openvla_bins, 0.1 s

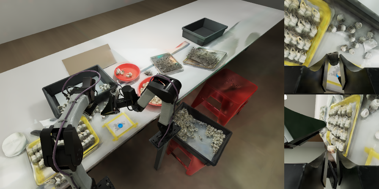R -226 107 858, -97 22 5, 14 40 91, 17. L -300 97 838, -45 32 84, 39 -77 50, 23. Camera 837, 0 -65 -76

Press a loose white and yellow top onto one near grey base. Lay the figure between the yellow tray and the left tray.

124 128 127 128 126 129 0 128 128 127 129 124 124 0
